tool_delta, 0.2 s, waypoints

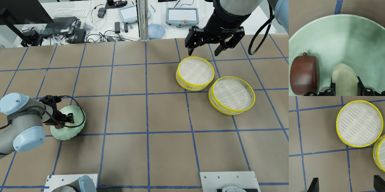R 189 336 313, -2 99 13, 100 3 -5, 88. L -459 664 145, 0 100 0, 96 0 26, 33. Camera 693, -4 91 41, 100 5 0

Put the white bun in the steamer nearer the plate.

R496578538500500500487 L503532424500501499467
